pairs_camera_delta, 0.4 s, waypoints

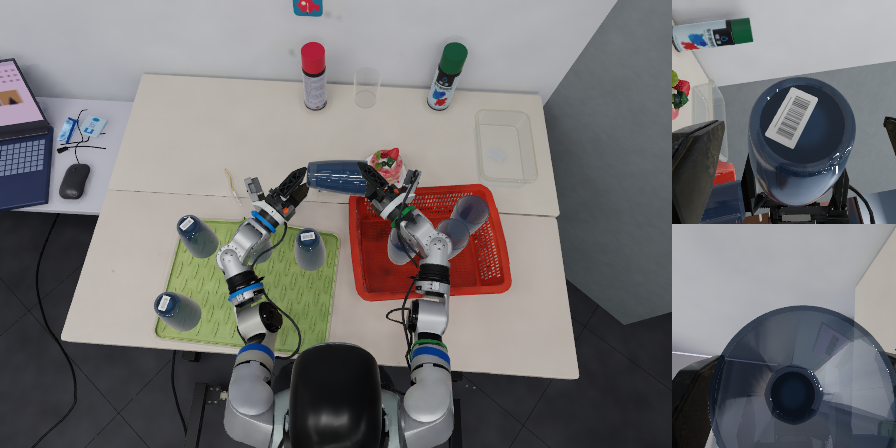R 52 -106 901, -66 -72 20, 1 26 97, 76. L -66 -95 900, 65 -74 18, -1 -25 -97, 81. Camera 1015, 0 -39 -92

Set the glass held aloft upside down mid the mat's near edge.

R: grip=-16 | L: position x=+37 y=-11 z=+4 rotation rx=+0.0 ry=-0.3 rz=+0.6 grip=+1
